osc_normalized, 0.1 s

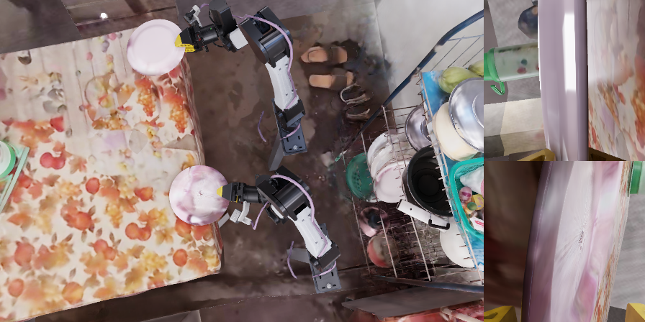R -272 46 330, -92 29 -28, -29 2 96, 51. L -318 545 459, -99 -8 -14, 14 -2 -99, 10. Camera -243 -136 1646, 4 21 -98, 98 -20 0

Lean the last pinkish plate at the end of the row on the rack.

[0.000, 0.000, 0.000, 0.000, 0.000, 0.000, -0.10, 0.000, 0.000, 0.000, 0.000, 0.000, 0.000, 1.00]
